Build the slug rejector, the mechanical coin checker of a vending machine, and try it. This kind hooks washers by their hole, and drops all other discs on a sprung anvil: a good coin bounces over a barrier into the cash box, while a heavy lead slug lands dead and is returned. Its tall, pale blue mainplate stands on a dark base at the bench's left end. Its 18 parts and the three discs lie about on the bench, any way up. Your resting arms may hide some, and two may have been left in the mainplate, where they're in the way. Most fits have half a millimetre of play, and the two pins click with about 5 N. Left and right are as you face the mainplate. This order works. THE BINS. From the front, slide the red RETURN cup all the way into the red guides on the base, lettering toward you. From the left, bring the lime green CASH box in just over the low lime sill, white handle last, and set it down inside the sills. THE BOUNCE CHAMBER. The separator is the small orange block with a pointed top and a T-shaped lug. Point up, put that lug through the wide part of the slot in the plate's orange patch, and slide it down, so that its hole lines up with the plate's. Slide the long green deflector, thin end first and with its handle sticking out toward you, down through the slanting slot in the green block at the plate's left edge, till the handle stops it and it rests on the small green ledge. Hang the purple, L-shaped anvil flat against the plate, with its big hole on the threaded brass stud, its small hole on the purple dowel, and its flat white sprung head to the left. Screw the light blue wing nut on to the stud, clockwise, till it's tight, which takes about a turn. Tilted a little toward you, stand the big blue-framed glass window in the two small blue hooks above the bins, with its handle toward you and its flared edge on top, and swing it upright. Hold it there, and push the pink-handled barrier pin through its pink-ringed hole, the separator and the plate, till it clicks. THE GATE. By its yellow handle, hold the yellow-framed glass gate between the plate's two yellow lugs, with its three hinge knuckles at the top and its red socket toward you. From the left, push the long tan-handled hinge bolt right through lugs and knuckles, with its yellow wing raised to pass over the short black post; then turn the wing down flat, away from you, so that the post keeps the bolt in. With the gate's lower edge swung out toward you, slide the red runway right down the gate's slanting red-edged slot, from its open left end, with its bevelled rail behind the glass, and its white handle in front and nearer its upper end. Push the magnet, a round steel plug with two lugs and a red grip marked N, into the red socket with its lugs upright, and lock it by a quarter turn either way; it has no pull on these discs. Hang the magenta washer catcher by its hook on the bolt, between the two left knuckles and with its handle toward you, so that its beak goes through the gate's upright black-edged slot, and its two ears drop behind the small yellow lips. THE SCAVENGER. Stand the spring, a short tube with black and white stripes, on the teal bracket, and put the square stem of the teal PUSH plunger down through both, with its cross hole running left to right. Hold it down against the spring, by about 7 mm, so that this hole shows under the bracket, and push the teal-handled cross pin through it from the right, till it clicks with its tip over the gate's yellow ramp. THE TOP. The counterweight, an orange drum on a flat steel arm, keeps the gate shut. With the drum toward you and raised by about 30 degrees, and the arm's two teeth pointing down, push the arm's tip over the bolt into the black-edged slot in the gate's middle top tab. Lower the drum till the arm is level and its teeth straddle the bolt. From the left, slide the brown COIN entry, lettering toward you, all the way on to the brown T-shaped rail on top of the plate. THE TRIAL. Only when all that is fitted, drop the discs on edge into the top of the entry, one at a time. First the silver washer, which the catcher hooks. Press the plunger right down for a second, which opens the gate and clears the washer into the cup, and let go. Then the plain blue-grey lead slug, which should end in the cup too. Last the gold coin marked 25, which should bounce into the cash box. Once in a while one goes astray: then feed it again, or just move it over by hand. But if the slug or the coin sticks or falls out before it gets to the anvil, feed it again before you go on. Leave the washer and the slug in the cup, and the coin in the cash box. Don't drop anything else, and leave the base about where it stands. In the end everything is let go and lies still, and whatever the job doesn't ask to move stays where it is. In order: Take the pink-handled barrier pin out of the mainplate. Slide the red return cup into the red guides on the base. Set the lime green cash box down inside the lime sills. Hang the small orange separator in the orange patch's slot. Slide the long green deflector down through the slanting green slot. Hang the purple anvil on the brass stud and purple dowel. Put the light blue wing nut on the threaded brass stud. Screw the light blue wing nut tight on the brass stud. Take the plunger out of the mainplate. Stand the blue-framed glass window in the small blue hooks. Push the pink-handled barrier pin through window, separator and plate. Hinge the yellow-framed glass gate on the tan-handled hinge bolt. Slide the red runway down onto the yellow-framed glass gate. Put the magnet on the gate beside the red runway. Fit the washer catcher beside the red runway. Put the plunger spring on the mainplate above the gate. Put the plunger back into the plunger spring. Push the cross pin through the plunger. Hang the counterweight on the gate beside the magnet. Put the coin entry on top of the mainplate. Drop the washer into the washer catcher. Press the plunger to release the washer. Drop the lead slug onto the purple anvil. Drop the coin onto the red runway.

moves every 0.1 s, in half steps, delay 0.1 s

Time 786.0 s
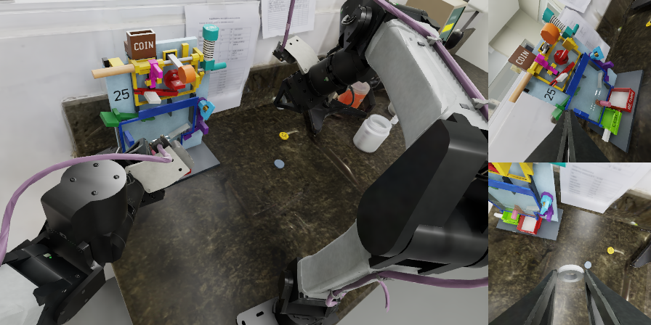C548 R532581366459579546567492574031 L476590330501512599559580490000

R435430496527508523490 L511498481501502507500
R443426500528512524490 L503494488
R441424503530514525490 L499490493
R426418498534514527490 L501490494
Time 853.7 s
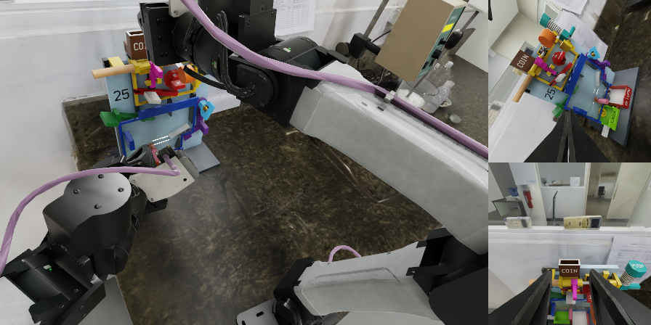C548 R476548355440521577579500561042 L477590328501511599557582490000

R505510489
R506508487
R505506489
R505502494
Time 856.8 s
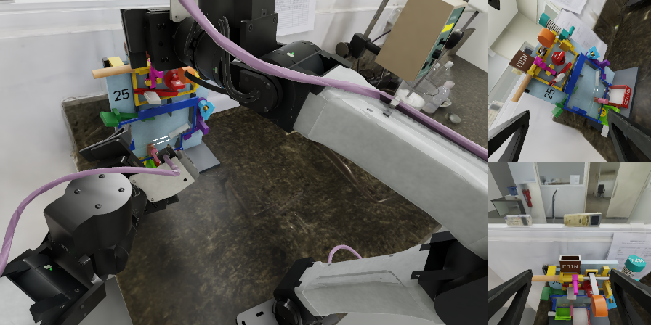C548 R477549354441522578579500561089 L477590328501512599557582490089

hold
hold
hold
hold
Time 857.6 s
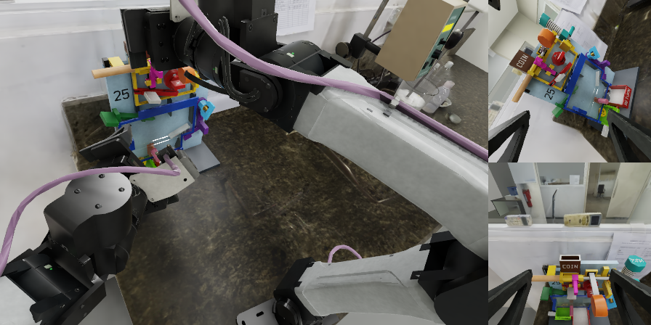C548 R477549354441522578579500561089 L477590328501511599557582490089

done
